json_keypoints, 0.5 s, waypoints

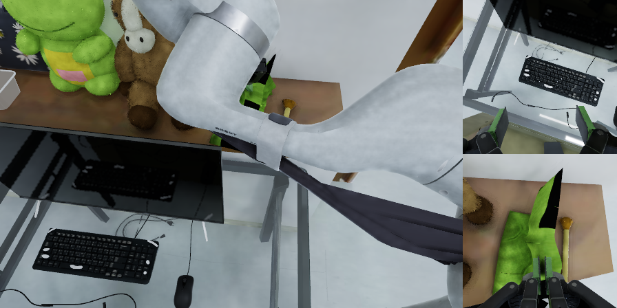R 533 -154 129, 31 -44 -84, -39 -87 31, 9. L 353 442 -5, 47 -1 -88, 0 -100 1, 88. Camera 69 -15 557, 56 -13 -82, -22 -97 0
{"right": {"points": [496.4, -101.3, 230.4, 538.8, -141.6, 124.6, 527.7, -166.5, 133.6]}, "left": {"points": [295.8, 443.3, 100.8, 352.9, 388.6, -4.3, 352.7, 496.2, -5.3]}}

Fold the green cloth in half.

{"right": {"points": [517.9, -76.8, 215.9, 557.6, -124.7, 112.7, 549.6, -141.7, 119.5]}}
